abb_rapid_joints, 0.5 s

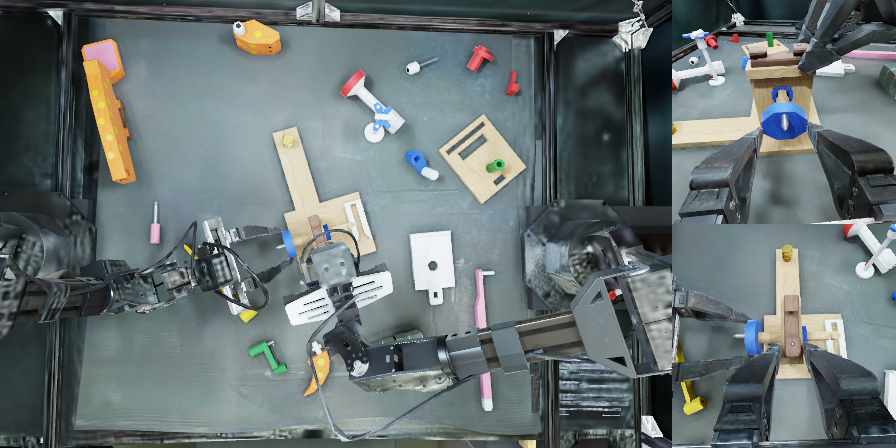R joints 18 20 7 -49 70 112, 8 -13 119, 67 24 -70, 32 -95 -2, 20. L joints -15 19 57 -37 -66 9, 14 53 68, 31 -92 -25, -95 -32 -2, 43. Camera 10 10 846, 5 -6 -100, 1 -100 6
T_ROB_R: MoveAbsJ [17.9,20.3,6.8,-49.3,70.3,112.1], vmax, fine, tool0;
T_ROB_R: g_MoveTo 19.8;
T_ROB_L: MoveAbsJ [-14.8,18.8,57.1,-36.7,-65.8,9.0], vmax, fine, tool0;
T_ROB_L: g_MoveTo 43.1;

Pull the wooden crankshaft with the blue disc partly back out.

T_ROB_R: MoveAbsJ [17.5,21.7,6.6,-48.9,70.0,112.1], vmax, fine, tool0;
T_ROB_R: g_MoveTo 0.0;
T_ROB_L: MoveAbsJ [-15.1,18.9,57.6,-36.9,-66.3,8.4], vmax, fine, tool0;
T_ROB_L: g_MoveTo 0.0;
